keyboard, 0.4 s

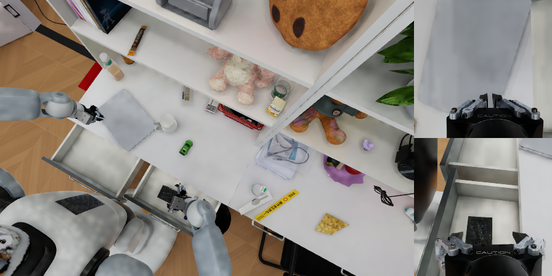R -170 1118 -11, -50 84 22, 37 -2 93, 91. L -535 1093 372, 11 98 16, -50 20 -84, 10. Camera 1167, 0 97 24, 100 0 0

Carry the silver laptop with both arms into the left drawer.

R> a23 r3 w39 i2 q5 l3 x7 L> a1 f1 w11 k3 q6 l1 z15
